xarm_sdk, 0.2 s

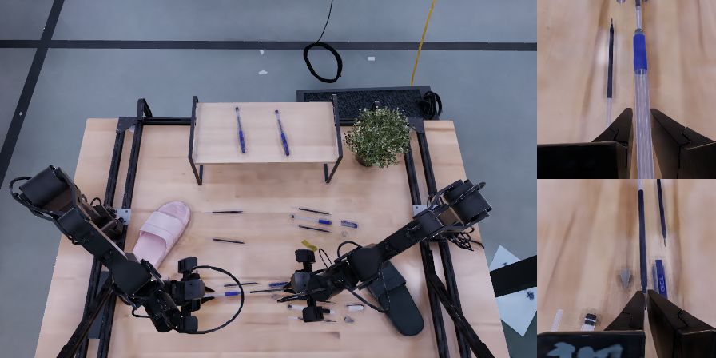R -164 -39 39, -6 70 -71, 100 9 1, 1. L -180 163 47, 5 -68 -73, -100 -8 1, 9. Camera -300 20 1051, 41 -1 -91, 0 -100 1
right.set_servo_cartesian([-164.1, -38.8, 39.3, 179.3, -44.9, 95.8])
right.set_gripper_position(9)
left.set_servo_cartesian([-180.3, 162.9, 46.6, 179.3, -42.9, -84.8])
left.set_gripper_position(99)

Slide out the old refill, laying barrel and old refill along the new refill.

right.set_servo_cartesian([-165.6, -43.3, 39.0, 179.6, -44.9, 95.2])
right.set_gripper_position(0)
left.set_servo_cartesian([-178.9, 169.3, 46.9, 178.9, -42.8, -84.4])
left.set_gripper_position(0)
